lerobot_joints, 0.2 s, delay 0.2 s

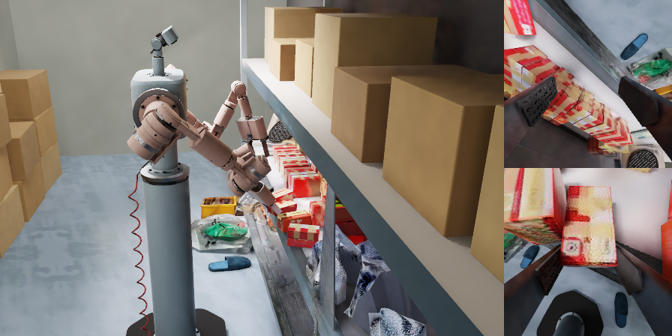R joints -44 104 8 -72 10 71 60, 436 73 27, 57 28 -77, 44 -90 1, 60. L joints 47 72 82 106 -19 -134 -40, 429 406 161, 29 -3 -96, -64 74 -21, 82. Camera 85 -1768 893, 13 93 -34, 99 -14 0
{"right_j1.pos": -43.9, "right_j2.pos": 104.1, "right_j3.pos": 8.0, "right_j4.pos": -72.0, "right_j5.pos": 9.9, "right_j6.pos": 71.4, "right_j7.pos": 60.2, "right_grip.pos": 73, "left_j1.pos": 46.5, "left_j2.pos": 72.0, "left_j3.pos": 81.6, "left_j4.pos": 105.6, "left_j5.pos": -19.2, "left_j6.pos": -134.4, "left_j7.pos": -39.9, "left_grip.pos": 100}

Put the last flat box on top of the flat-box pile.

{"right_j1.pos": -42.1, "right_j2.pos": 101.2, "right_j3.pos": 9.7, "right_j4.pos": -91.0, "right_j5.pos": 7.9, "right_j6.pos": 96.1, "right_j7.pos": 72.8, "right_grip.pos": 23, "left_j1.pos": 46.5, "left_j2.pos": 72.0, "left_j3.pos": 81.6, "left_j4.pos": 105.6, "left_j5.pos": -19.2, "left_j6.pos": -134.4, "left_j7.pos": -39.9, "left_grip.pos": 100}
